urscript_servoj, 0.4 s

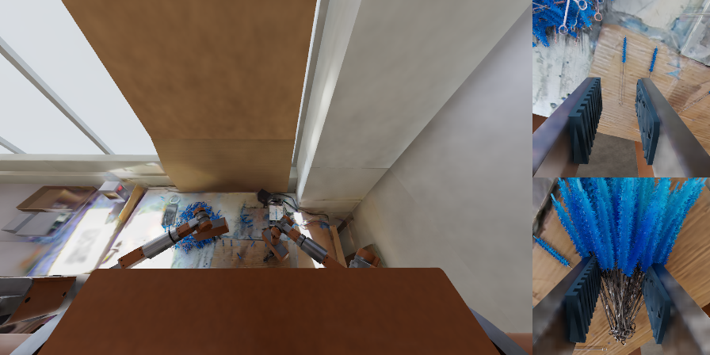R joints 123 -97 -144 -56 22 83 98, 310 -39 63, 0 0 -100, -77 -63 0, 28. L joints -99 -72 144 -101 -18 92 -72, 360 279 144, 0 0 -100, 30 -95 0, 23. Torso joints 425. Base. Camera 60 0 985, 66 0 -75, 0 -100 -1
servoj([2.1506, -1.6885, -2.5079, -0.9819, 0.3921, 1.4434, 1.7152]) # right
rq_move(174) # right
servoj([-1.7338, -1.2511, 2.5129, -1.7688, -0.3162, 1.6058, -1.2614]) # left
rq_move(188) # left
set_torso([0.425])
set_base([0.000, 0.000, 0.0000])

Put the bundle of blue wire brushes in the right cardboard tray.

servoj([2.1506, -1.6863, -2.5062, -0.9964, 0.3920, 1.4554, 1.7180]) # right
rq_move(255) # right
rq_move(190) # left
set_base([0.000, 0.000, 0.0003])
